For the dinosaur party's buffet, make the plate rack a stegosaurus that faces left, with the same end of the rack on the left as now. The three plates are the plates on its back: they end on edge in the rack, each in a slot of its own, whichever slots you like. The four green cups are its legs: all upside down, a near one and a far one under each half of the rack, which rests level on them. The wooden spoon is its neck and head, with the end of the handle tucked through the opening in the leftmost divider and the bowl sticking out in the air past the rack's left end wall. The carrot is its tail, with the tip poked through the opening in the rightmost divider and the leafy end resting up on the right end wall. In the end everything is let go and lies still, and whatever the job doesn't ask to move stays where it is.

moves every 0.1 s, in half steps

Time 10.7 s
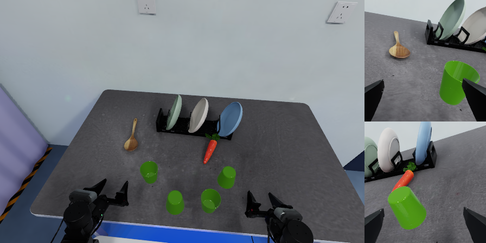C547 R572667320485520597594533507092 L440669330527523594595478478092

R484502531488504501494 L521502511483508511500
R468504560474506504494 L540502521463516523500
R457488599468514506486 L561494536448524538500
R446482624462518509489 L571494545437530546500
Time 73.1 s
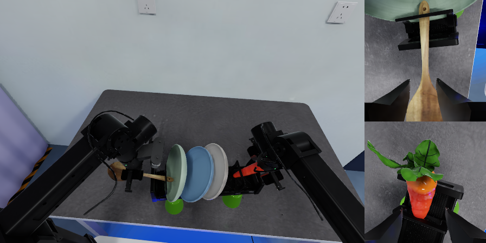C547 R568645332514593534534528410050 L465639324504598521495521402030

done
